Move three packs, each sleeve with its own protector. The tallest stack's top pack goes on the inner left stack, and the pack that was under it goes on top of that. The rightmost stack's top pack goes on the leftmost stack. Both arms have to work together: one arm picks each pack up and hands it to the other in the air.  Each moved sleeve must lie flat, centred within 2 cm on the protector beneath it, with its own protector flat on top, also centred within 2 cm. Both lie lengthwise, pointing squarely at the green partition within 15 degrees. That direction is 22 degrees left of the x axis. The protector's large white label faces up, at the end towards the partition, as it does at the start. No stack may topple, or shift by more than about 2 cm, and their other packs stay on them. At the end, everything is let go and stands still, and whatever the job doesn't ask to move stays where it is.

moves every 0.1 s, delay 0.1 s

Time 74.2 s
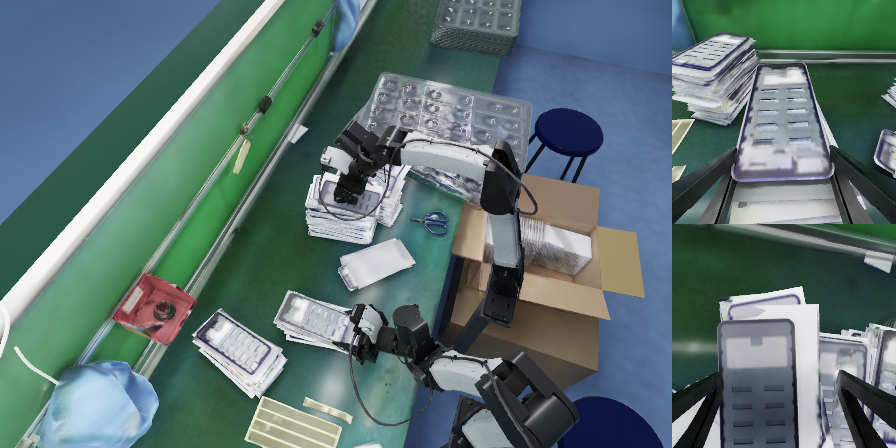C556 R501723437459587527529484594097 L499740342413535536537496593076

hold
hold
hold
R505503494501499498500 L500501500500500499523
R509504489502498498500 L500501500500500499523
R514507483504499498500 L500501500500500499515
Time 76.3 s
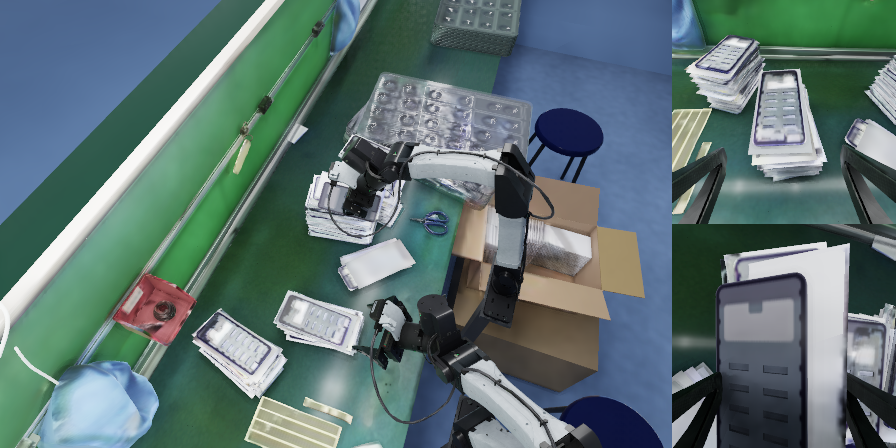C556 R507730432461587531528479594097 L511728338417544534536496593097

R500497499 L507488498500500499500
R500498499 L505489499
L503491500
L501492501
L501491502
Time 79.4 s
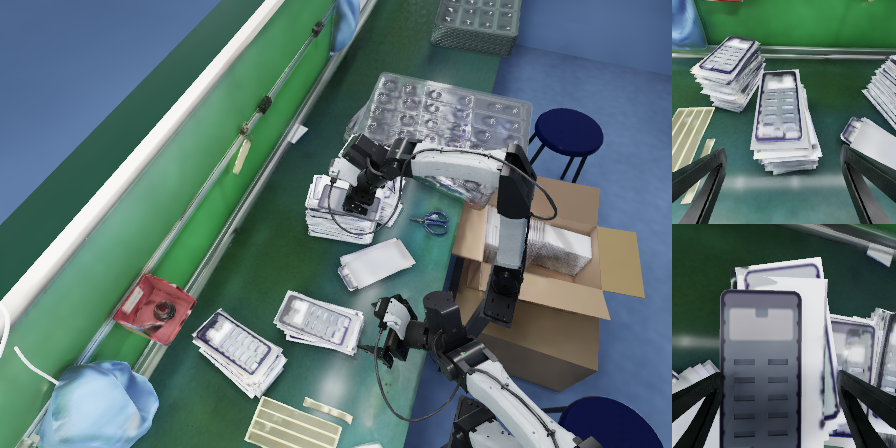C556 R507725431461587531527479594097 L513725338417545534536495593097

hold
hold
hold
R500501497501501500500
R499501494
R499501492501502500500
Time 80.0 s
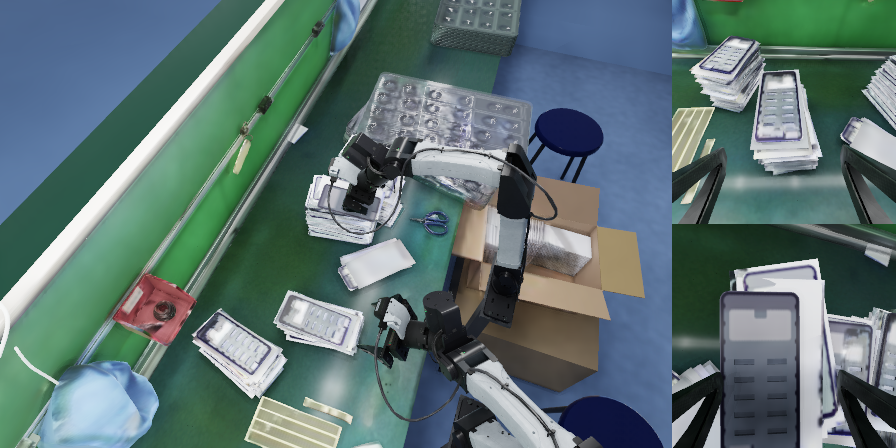C556 R507724431461587531528479594097 L513725338417545534536495593097

R499502491501501499500
R499504491
R500506492502501499500
R501505495
R502506497
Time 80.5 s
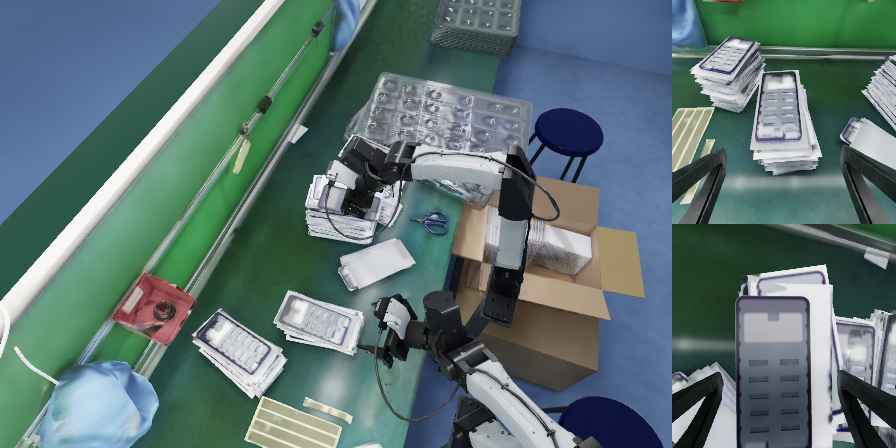C556 R506724427461586533529477593097 L513724338417545534536495593097

R502506500
R502507500
R502507499
R502507499
R501506499
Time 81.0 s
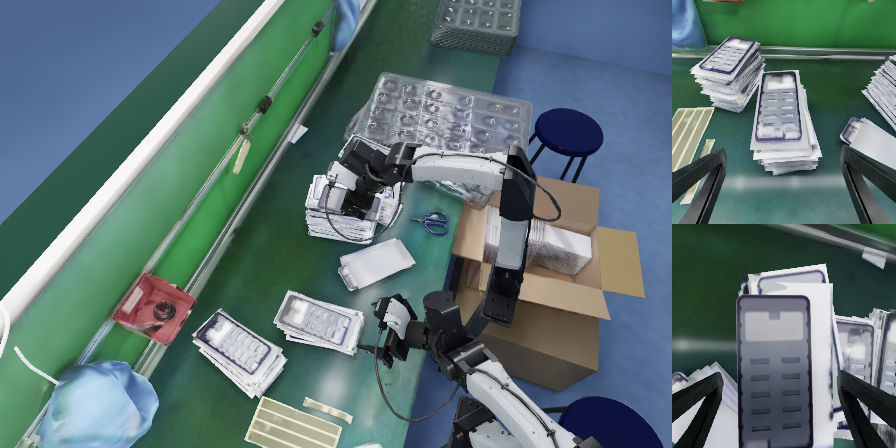C556 R506724427461586534529476593097 L513724338417545534536495593097

R500503500
hold
hold
R500504500
R501507500
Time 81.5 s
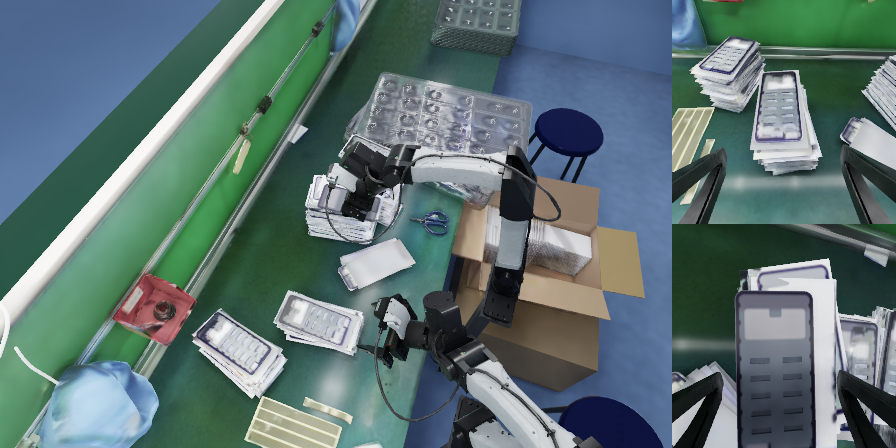C556 R506725427462586534529476593097 L513724338417545534536495593097

R501508501
R500508501
R499507502
R499506502
R500505503
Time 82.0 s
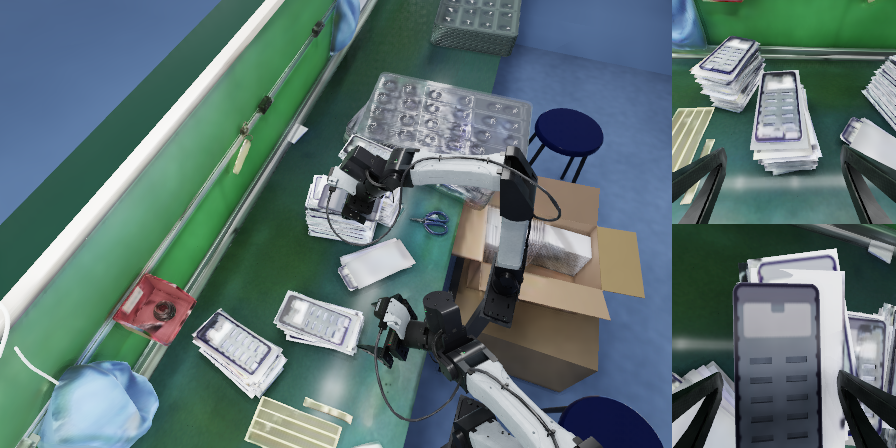C556 R507728427462586534529476593097 L513724338417545534536495593097

R500504504
R500504503
R501503503
R501503503
R501503503
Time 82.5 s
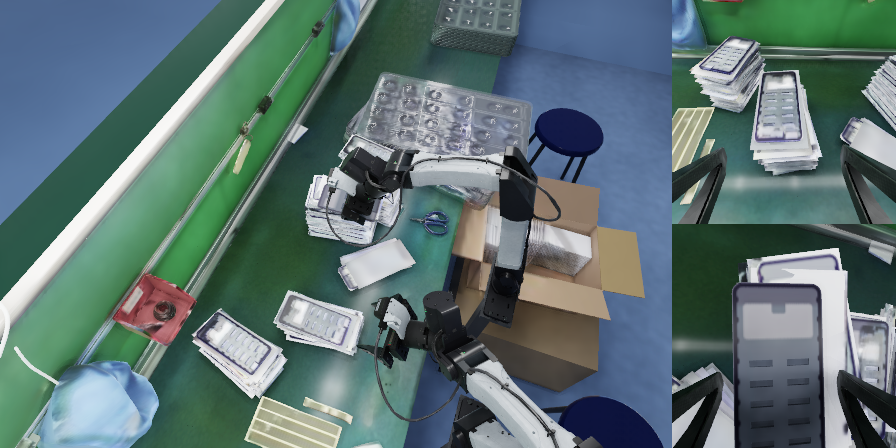C556 R506729427461585534529476593097 L513724338417545534536495593097

R501503503
R501502502
R501502501
R501502501
R500502501
R500502501
R500502501
hold
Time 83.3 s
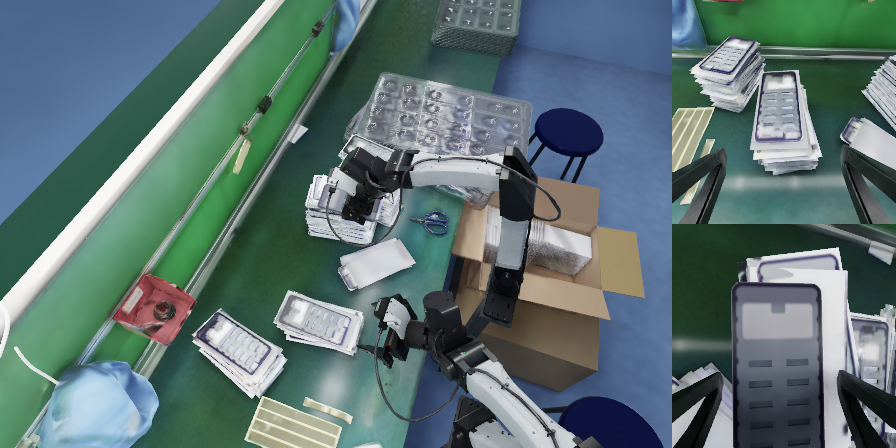C556 R506729427461585534529476593097 L513724338417545534536495593097

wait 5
R501501503
R502500507
R503499509
R503499510
R502498509
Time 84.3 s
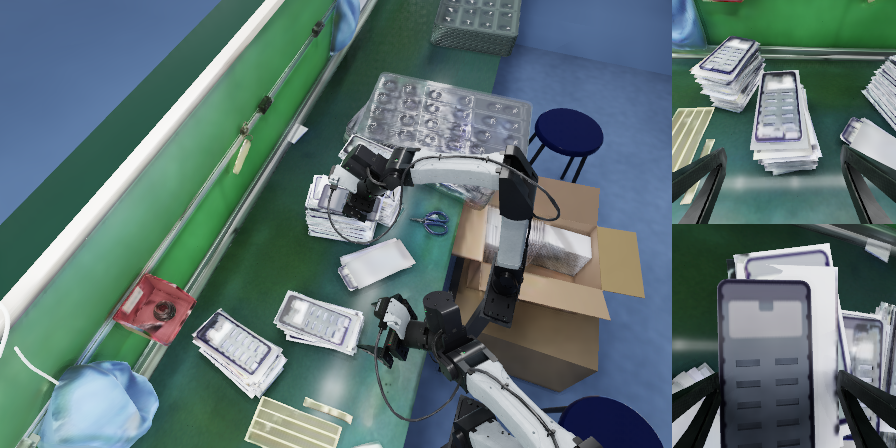C556 R507729430462586535530476592097 L513724338417545534536495593097

R501497509
R500497506
R500497506
R499496507
R500496508
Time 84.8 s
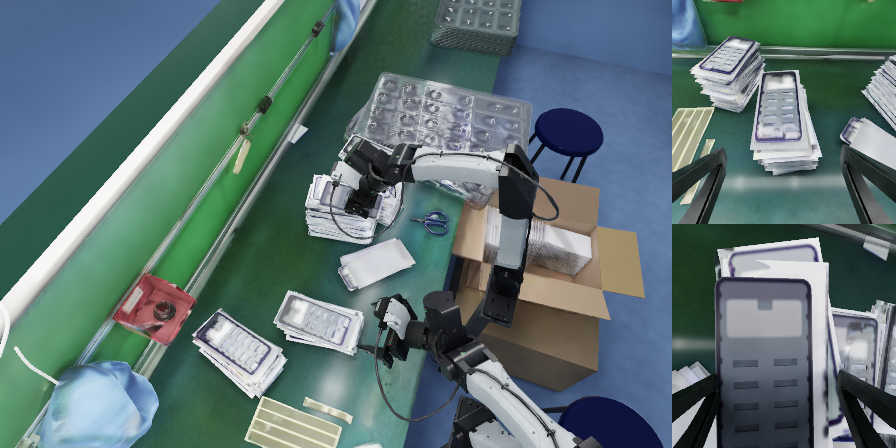C556 R509729433462586534529476593097 L513724338417545534536495593097

R500495509
R499496507
R499497506
R498498504
R498499502
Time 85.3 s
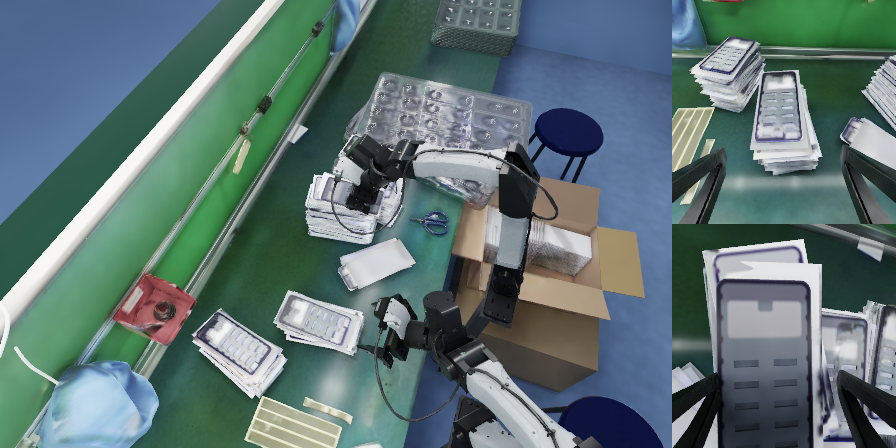C556 R510728435462586535530476592097 L513724338417545534536495593097

R497498501
R497498501
R497498501
R498498501
R498499501
hold
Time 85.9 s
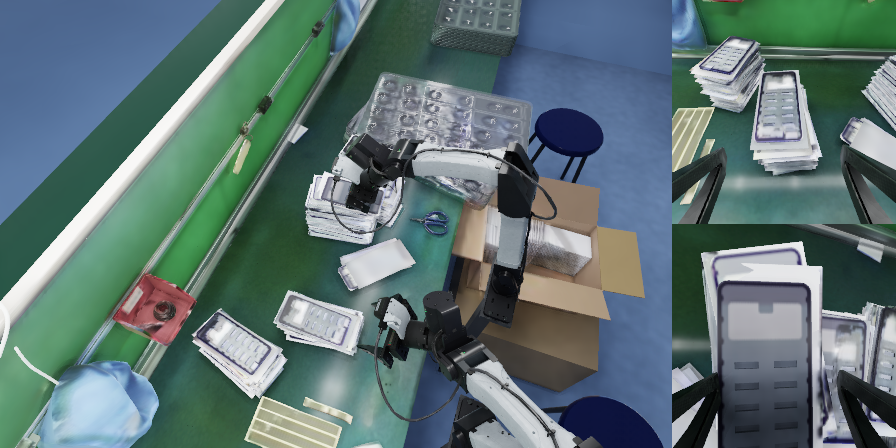C556 R509728436462586534529476593097 L513724338417545534536495593097

hold
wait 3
R499500498
R498500495499501500500
R496500496498501500500
R495500496497501501500
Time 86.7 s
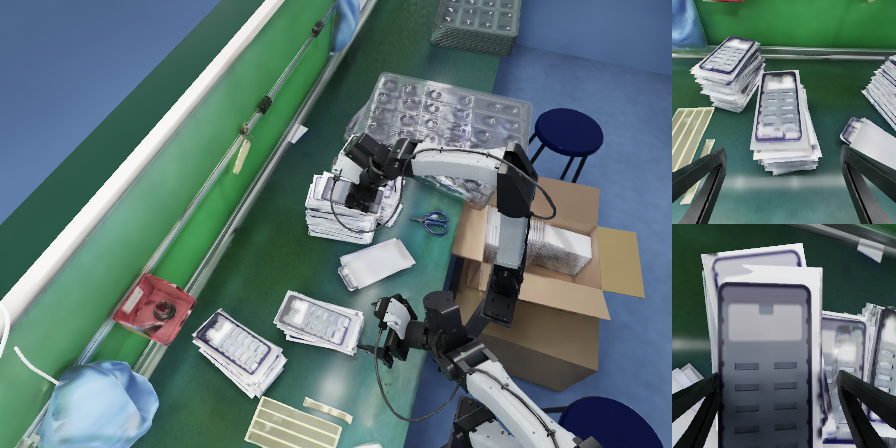C556 R509728436462586534529476593097 L513724338417545534536495593097

R492501499496501501500
R490501500495501501500
R490502500495501501500
R491503499496501501500
R494503499496501501500
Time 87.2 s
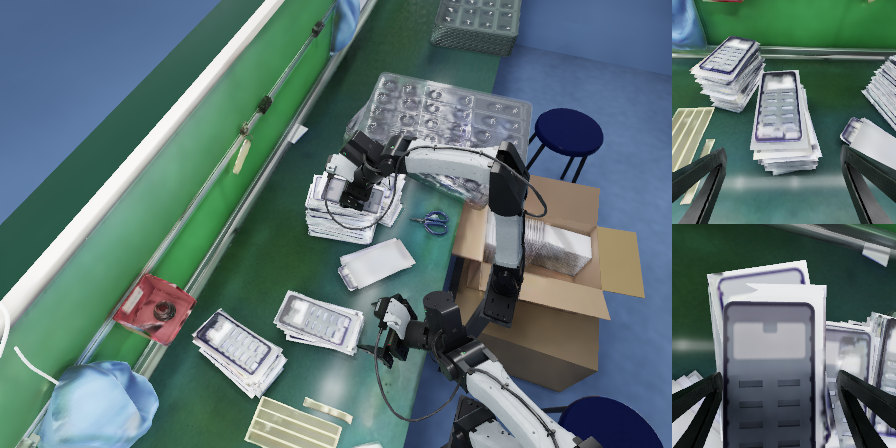C556 R505728436461587531529479593097 L513724338417545534536495593097

R493503500496501501500
R495502500496501501500
R496503501497501501500
R498505500
R498504499
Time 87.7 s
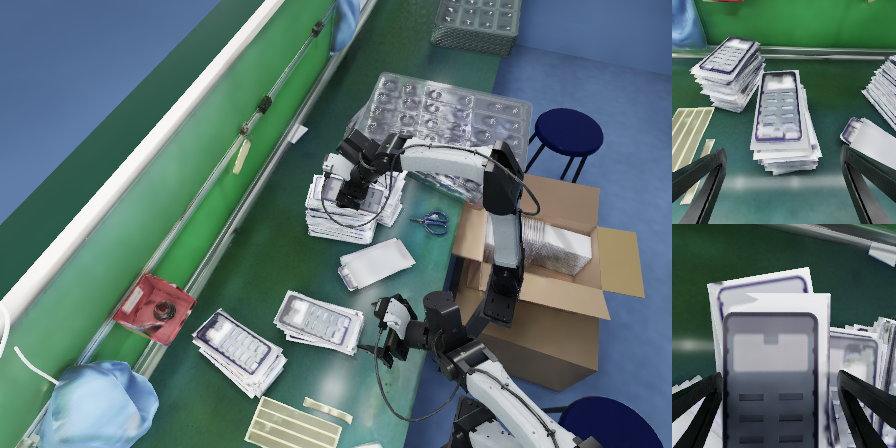C556 R503729437460587529529482594097 L513724338417545534536495593097

R498503499
R498502499
hold
hold
hold
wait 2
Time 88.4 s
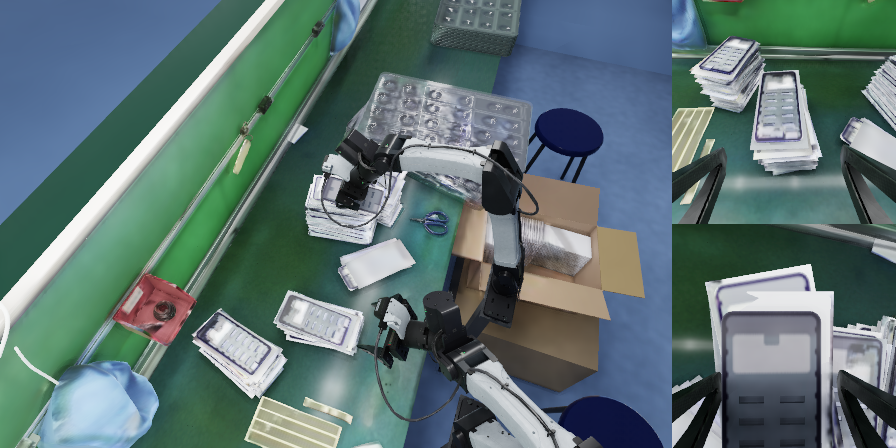C556 R503730437461588528529483594097 L513724338417545534536495593097

hold
hold
hold
R500501500500500500481
R501501500500500500481
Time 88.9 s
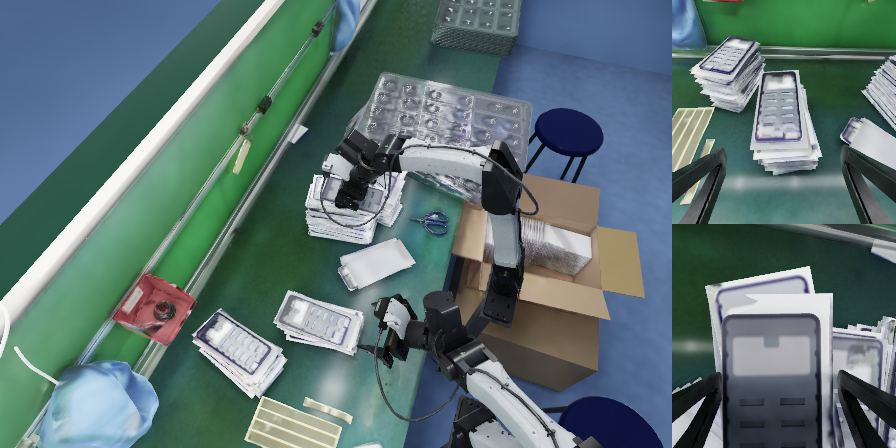C556 R502729437460587528530484594093 L513724338417545534536495593097

R501501499500500500490
R501501499500500499495
R501501499500500499495
R502501500500500499495
R502501500500500499506
R502501500
R502501500
hold
R502501500
R501501499
hold
hold
R502501500
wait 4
R501501500500500500515 L497497494502501498500
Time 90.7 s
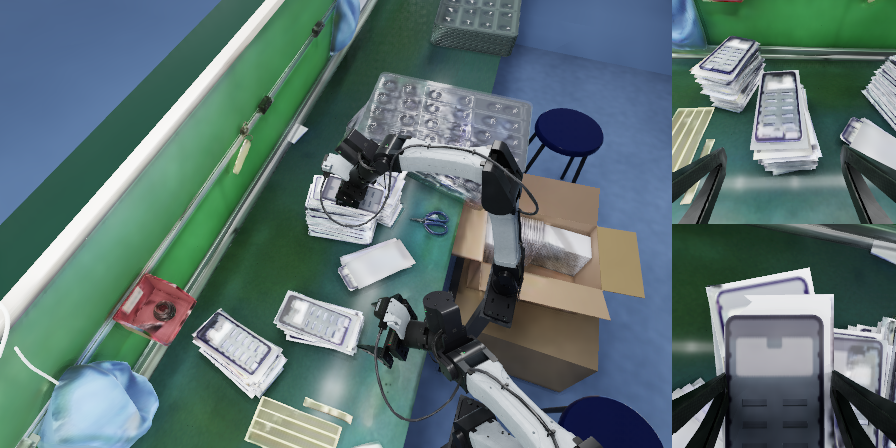C556 R502729437460587528530484594084 L513724338417545534536495593097

R501501500500500500515 L494495488505503497500
R500501500500500500509 L488491478509506493500
R499499500 L485492471511509491500
R498492499 L486493471513513489500
R498485498 L491496476514518487500
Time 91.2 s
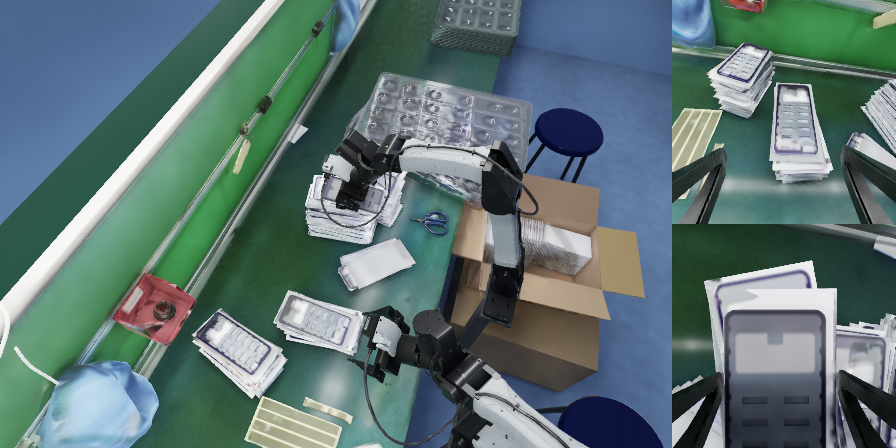C556 R503730437461588527530484594097 L507719327418543537533482593097

R499485499 L499501491510520489500
R497469497 L501497496511522489500
R495457493501500503500 L500487496514523491500
R494456492501500503500 L497482494514519493500
R492466479500500503500 L497479495514518495500
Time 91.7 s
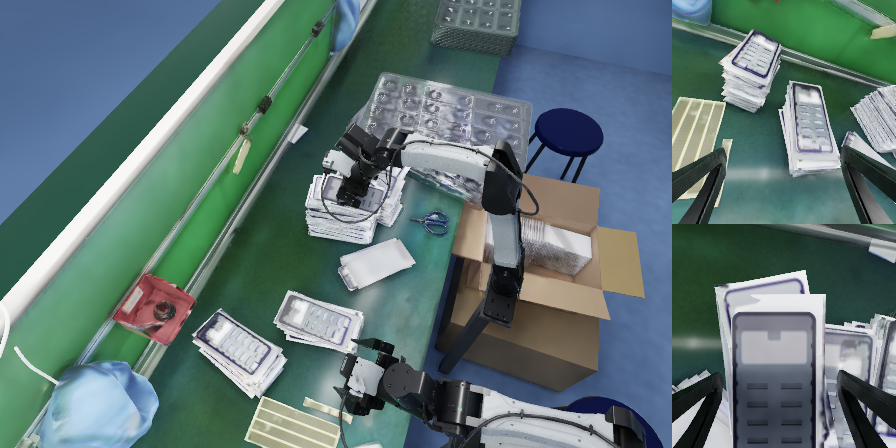C556 R503723436461588527530484594097 L500719314427547550535463586097

R493480466499501502500 L499482498514520495500
R491484456 L496479491515518495500
R492482468500502503500 L498481495511514498500
R492481471501503505500 L501482499511514499500
R491480472502505507500 L500482497511514498500
